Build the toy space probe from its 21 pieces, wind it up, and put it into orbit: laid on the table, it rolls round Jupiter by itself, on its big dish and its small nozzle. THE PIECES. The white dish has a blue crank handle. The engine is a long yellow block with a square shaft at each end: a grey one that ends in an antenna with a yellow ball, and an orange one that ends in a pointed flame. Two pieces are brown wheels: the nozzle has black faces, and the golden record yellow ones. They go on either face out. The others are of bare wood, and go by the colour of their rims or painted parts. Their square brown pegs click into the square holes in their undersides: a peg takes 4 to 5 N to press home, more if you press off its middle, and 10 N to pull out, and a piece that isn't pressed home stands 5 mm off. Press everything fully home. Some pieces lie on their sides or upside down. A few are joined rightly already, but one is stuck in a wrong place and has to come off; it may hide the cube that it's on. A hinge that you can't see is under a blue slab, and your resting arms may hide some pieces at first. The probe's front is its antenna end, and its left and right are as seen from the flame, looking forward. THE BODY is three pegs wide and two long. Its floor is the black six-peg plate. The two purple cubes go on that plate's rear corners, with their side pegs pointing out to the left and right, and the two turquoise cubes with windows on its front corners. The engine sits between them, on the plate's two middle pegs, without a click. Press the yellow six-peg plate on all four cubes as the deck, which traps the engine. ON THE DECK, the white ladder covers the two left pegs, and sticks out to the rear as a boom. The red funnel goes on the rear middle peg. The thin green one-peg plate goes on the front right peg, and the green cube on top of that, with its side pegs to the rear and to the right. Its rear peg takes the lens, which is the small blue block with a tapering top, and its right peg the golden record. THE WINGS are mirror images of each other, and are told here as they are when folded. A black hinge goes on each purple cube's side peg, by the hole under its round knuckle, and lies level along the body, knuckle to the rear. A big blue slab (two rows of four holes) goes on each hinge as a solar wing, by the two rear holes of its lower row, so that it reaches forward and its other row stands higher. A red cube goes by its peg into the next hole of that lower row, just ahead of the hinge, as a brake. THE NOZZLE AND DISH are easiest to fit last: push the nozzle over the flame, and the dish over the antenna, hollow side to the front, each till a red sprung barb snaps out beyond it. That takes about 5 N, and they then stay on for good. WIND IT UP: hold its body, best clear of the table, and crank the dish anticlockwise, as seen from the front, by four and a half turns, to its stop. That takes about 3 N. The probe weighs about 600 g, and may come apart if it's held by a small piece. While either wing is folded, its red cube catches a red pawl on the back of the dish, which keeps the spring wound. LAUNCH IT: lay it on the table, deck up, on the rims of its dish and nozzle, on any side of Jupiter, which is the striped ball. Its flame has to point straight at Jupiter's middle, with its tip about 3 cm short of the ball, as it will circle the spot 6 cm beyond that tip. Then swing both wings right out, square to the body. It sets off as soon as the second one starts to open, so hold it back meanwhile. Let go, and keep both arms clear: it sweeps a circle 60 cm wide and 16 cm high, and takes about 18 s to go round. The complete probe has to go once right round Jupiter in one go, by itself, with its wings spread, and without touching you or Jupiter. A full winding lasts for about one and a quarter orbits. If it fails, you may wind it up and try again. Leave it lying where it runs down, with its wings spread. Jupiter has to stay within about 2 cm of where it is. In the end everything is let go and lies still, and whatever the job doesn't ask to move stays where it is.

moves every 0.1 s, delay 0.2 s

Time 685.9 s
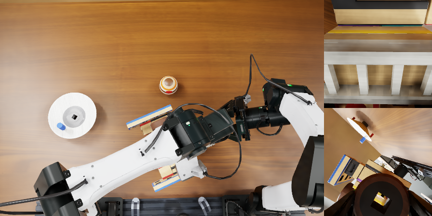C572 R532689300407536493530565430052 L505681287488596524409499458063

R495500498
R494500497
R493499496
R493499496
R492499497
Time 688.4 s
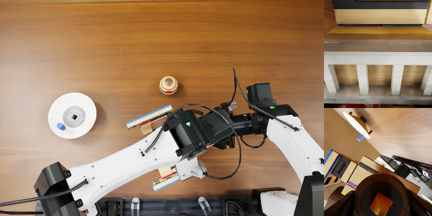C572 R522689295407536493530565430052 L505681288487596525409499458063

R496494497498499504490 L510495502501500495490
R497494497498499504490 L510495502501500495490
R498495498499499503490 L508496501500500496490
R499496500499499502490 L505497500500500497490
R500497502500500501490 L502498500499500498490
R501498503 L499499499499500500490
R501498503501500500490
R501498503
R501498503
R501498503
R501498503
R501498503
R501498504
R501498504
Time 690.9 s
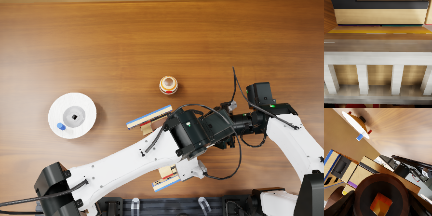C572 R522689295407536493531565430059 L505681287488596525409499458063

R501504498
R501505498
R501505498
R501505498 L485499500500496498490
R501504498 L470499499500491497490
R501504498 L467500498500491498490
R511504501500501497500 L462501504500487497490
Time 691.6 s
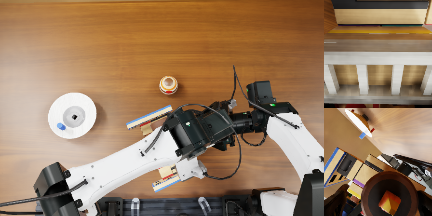C572 R521688296406534493530566431073 L502681287489597524410500456063

R521503504500501495500 L460504509500483496490
R523501509504501495500 L461506510500483497490
R521495518513496496500 L461505511500482496490
R520492520515492497500 L461507512500481494490
R516494519515492498500 L467507509500483495490
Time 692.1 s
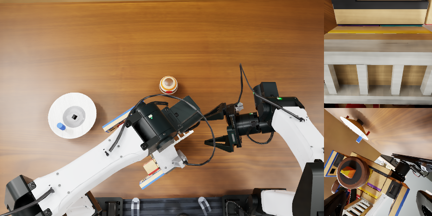C572 R528688296408538491531557424073 L488679291490597523420506440063

R500500524520489497491 L468507506500484496490
R486504528520486495491 L469508506500484495490
R480505528517487495495 L468508506500483496490
R475505526515488496491 L468507505501483496490
R471505525514489497491 L469507504501484495490
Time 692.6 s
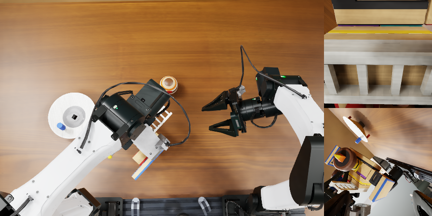C572 R527688306411543486542568440065 L475679297492597523437513424063

R468504527512490497500 L469507504501483495490
R466504525511491498491 L469507503501483495490
R465505523511491499491 L470508502501484495490
R463505521510492499500 L469508501501483494490
R461506519510492500491 L469507500502483494490
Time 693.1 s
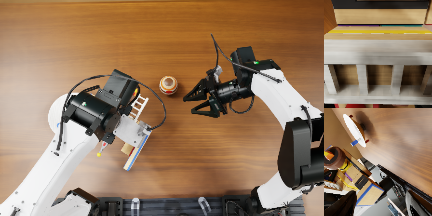C572 R514690316414547481551577462049 L462679300491596526456520412063

R460506517510493501491 L470506500502484494490
R459506516509493501495 L471506499502484495490
R459508513508493501491 L472507498503485495490
R458509513508494501491 L472507497503485495490
R458511511509494501500 L471507496503484495490
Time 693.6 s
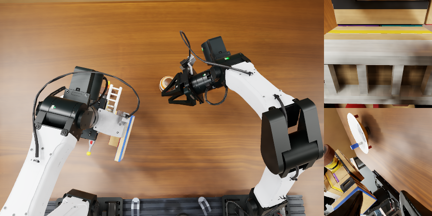C572 R497694323415548478552583480035 L448679302490595529479527406063

R472507508505496500500 L482507497502490496490
R472507506505497501500 L483507496502490496490
R467508507507496502500 L480507495503489495490
R458511506508495503500 L473506494504485495490
R469509502505496501500 L482506495503490496490
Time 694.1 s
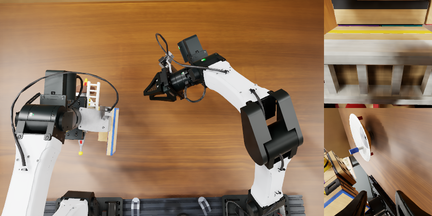C572 R483698326415548477551586492032 L438679301488594532497532405063

R470509501505497501500 L483506495503491496490
R466507503507497503500 L481506494504489496490
R458509503508496504500 L474505492505487496490
R470508498504497501500 L484506494503491497490
R470510496504497501500 L484506493503491497490
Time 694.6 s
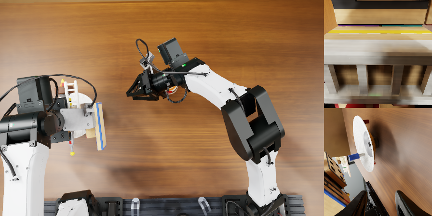C572 R469702326415546475547588504032 L427678299483592535516538409063

R466508498506497503500 L481506492504489497490
R460509498507497504500 L474505489506486497490
R464512493503498502500 L472503487507485498490
R471511494 L475504487506487498490
R478509498 L479504488506489498490
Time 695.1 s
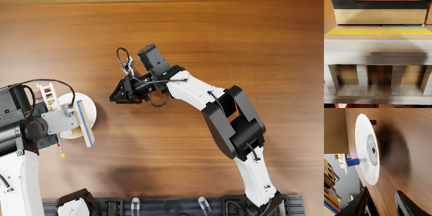C572 R456707322415544473543590512032 L416677295476590537533544416063

R484504502 L487505493504493497490
R489501503 L491506494504494497490
R492499503 L492506495504495497490
R493499503 L492505495504495498490
R494499503 L494505496504496498490
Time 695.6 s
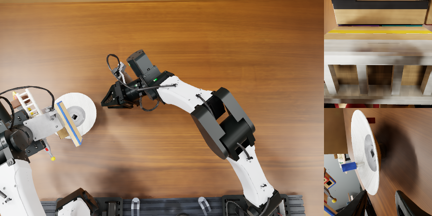C572 R451710321415545472544589510032 L408676290471588538545547424063

R494499503 L495505497504497498490
R494499502 L496505497504497498490
R495499501 L496505498504497498490
R497500501 L496505498504497498490
L497506500503498498490
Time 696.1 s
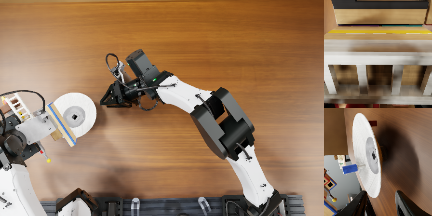C572 R450709321415545473543589511032 L405675287467587538549550429063

L500507501502500498490
L502507502502501498490
L502507502502501498490
L502507502502501498490
L502506503502501498490
L502505502
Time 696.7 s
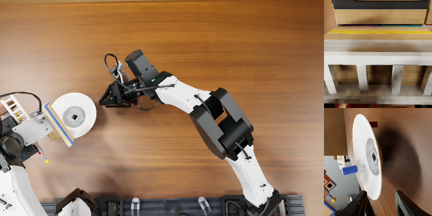C572 R450710321415545474543589512032 L404676287467586538551550430063

L502503502
hold
hold
hold
hold
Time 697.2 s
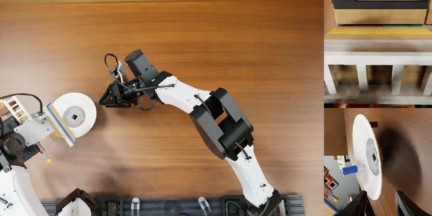C572 R450710321415545474543589512032 L404677287469586539551550430063

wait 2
R493504498501499500500
R486508496
R488508495
R487509492
R488507494500499499500
R488506496
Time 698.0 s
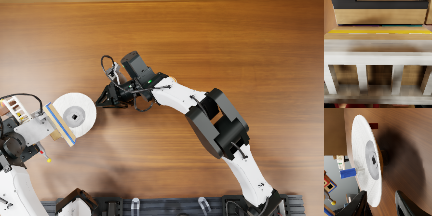C572 R446712320415545473543589513032 L404677287469586539551550430063

R490506496
R491506496
R492506497499499500500
R493505497
R493505496
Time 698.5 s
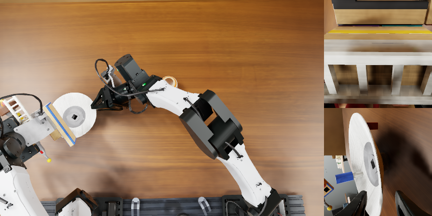C572 R442714319415545473542589514032 L404677287469586539551550430063

R492504495
R493503495
R496502496
R498501498
hold
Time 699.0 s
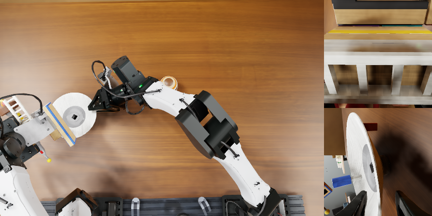C572 R440715319415544472542590514032 L404677287469586539551550430063

hold
R500502498
R500502498
R500502498
R500502498
R500502499
hold
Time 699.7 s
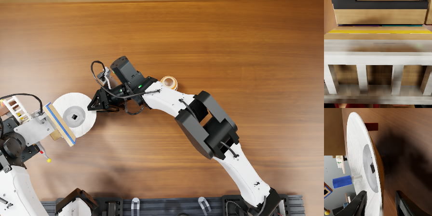C572 R439715318415544472542590514032 L404677287469586539551550430063

hold
hold
hold
R501500500500500499469
R501500500500500499469
R501500500501500500491
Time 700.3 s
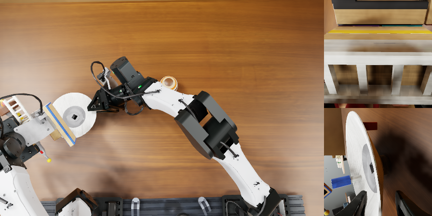C572 R439715318415545472542590514010 L404677287469586539551550430063

hold
R500498499
R500498499
R500498499
hold
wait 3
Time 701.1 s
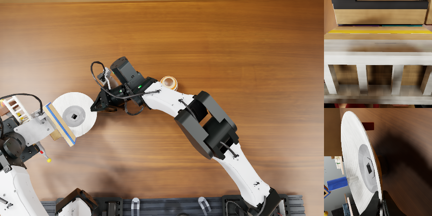C572 R439716319415545472543589514004 L404677287469586539551550430063

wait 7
R501484499
R501469498
R515466502503498501497
R527463507507495504497
R534464510510493506497
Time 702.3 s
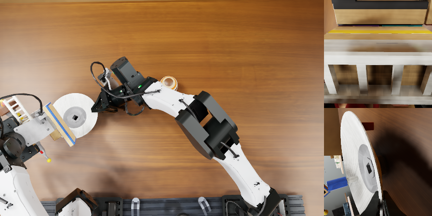C572 R441715317417547471546588512004 L404677287468586539551550430063

R542469514512493506497
R546474515515493506497
R545475511516492507497
R544474507518491508497
R544473505518490508497
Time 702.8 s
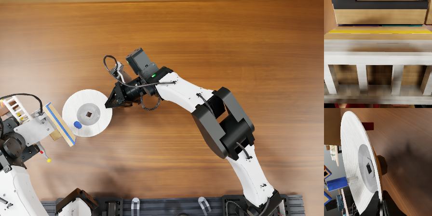C572 R456709320418549469542587525004 L404677287468586539551550430063

R542474504518491508497
R541475502519491509497
R543476499518490509497
R541477498517491509497
R540476497518491510497 L507501509502501496490
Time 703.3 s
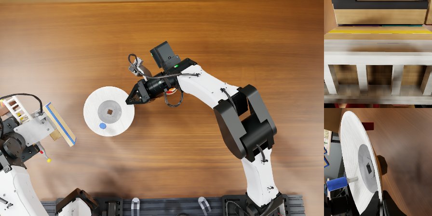C572 R473704321419550468534584543004 L404677287468586539551550430063

R542475494518491510497 L514503518504502492490
R540475492517491510497 L518505523505502489490
R539473491518492512497 L524506528506503485490
R538473488518492513497 L528506529506503483490
R539472486517493514497 L531505531507504482490
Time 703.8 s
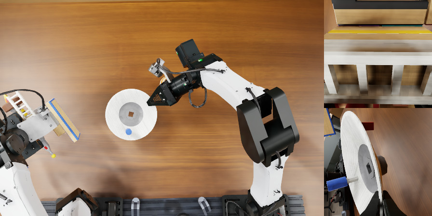C572 R490699319418548469523577560004 L408679292474587542553549431063

R526477491514494511497 L523502523506503486490
R525477489515495512497 L526501522505503485490
R528476484515496512497 L530502523504503483490
R533474481515497513497 L535503527504504481490
R533470481517497515497 L539501528504504479490
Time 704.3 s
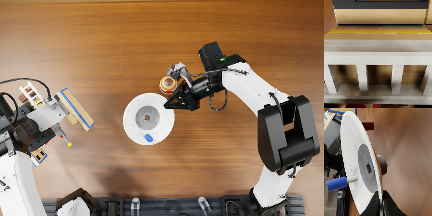C572 R502693313416544469510569572004 L416681300490588546559543431063

R531471478518497515497 L542500528503504478490
R526474480518498514497 L540497525503504479490
R523474478520499515497 L542495524502504479490
R523474473519500515497 L544493524502504478490
R520477475517501513497 L541492523502504479490
